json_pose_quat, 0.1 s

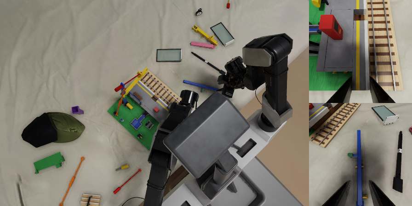R 216 -323 57, 29 17 -94, 53 -85 0, 33. L 254 -74 30, 15 2 -99, 9 -100 0, 28. Camera 207 104 1060, 15 -14 -98, -67 -74 0
{"right": {"position": [0.216, -0.323, 0.057], "rotation": [0.045, -0.948, -0.270, -0.164], "gripper": 0.033}, "left": {"position": [0.254, -0.074, 0.030], "rotation": [0.005, -0.996, -0.045, -0.078], "gripper": 0.028}}

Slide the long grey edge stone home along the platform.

{"left": {"position": [0.257, -0.074, 0.030], "rotation": [0.004, -0.996, -0.046, -0.080], "gripper": 0.000}}
